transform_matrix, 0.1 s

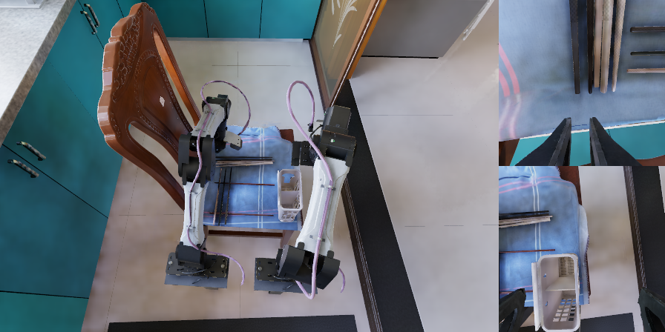R 282 -201 311, 46 -1 -89, -3 -100 0, 90. L 451 132 72, -5 13 -99, -100 0 5, 14. Camera -140 -36 970, 50 3 -87, 6 -100 0
right matrix: 0.885 -0.025 0.465 0.282 -0.024 -1.000 -0.009 -0.201 0.465 -0.003 -0.885 0.311; gripper: 0.090
left matrix: -0.003 -0.999 -0.052 0.451 -0.991 -0.004 0.131 0.132 -0.132 0.052 -0.990 0.072; gripper: 0.014

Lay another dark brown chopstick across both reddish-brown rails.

right matrix: 0.885 -0.025 0.465 0.282 -0.023 -1.000 -0.009 -0.201 0.465 -0.003 -0.885 0.311
left matrix: -0.014 -1.000 -0.006 0.456 -0.991 0.013 0.131 0.135 -0.130 0.008 -0.991 0.081
